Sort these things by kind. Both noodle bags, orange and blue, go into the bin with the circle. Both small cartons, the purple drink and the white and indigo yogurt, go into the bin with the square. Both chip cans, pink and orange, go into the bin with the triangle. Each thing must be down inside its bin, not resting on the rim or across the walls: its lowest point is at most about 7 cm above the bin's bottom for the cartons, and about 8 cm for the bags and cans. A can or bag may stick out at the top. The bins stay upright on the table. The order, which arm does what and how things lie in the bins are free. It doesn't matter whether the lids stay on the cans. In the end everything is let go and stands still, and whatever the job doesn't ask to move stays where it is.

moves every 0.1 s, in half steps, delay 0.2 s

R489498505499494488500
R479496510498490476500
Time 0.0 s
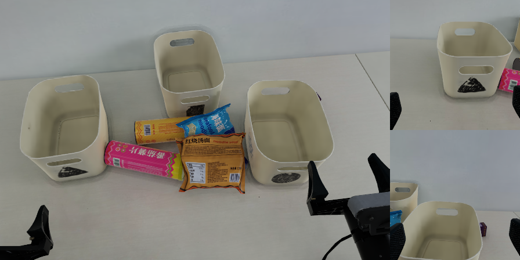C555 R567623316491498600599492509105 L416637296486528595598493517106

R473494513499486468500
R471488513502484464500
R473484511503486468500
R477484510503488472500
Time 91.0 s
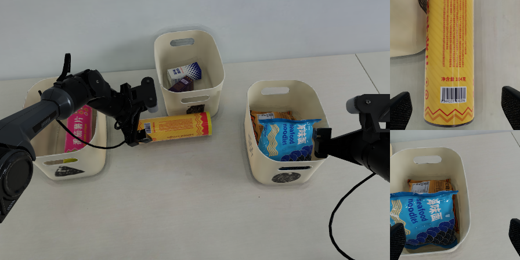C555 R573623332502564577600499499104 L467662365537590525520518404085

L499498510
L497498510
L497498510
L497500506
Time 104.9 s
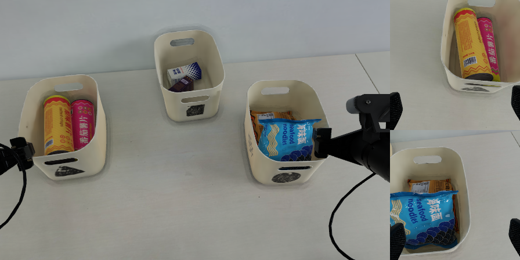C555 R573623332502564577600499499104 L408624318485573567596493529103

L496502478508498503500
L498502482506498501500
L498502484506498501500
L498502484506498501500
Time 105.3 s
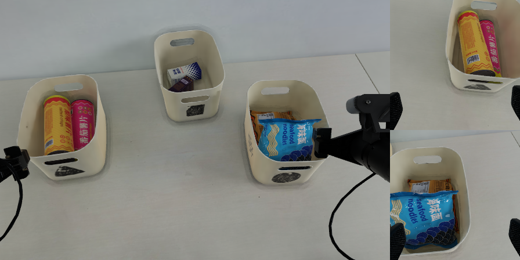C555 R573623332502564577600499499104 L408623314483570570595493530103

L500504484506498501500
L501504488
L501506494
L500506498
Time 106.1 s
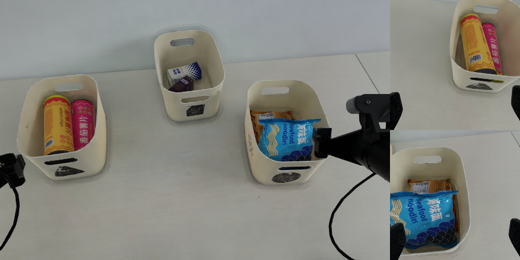C555 R573623332502564577600499499104 L407623311482567572595492531103

hold
hold
hold
hold
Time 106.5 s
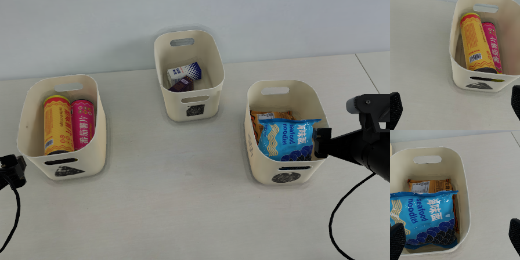C555 R573623332502564577600499499104 L407623311482567572595492531103

hold
hold
hold
hold
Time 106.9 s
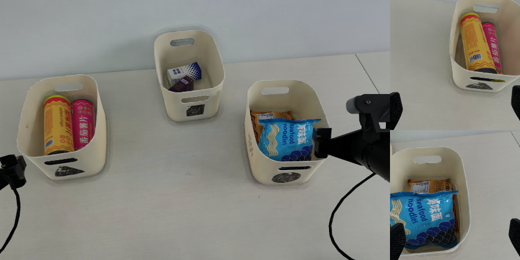C555 R573623332502564577600499499104 L407623311482567572595492531103

hold
hold
hold
hold
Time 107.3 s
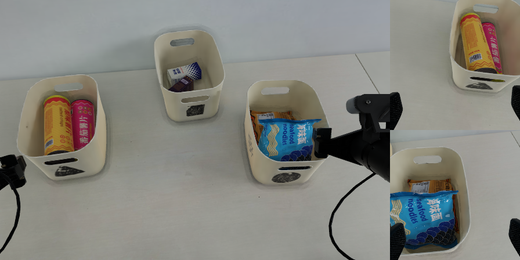C555 R573623332502564577600499499104 L407623311482567572595492531103

hold
hold
hold
hold
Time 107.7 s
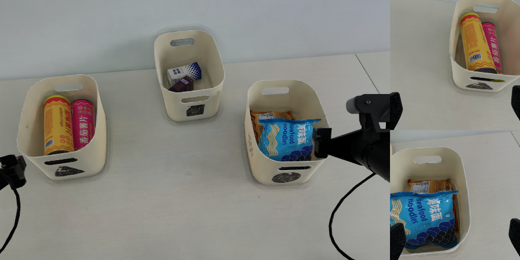C555 R573623332502564577600499499104 L407623311482567572595492531103

done
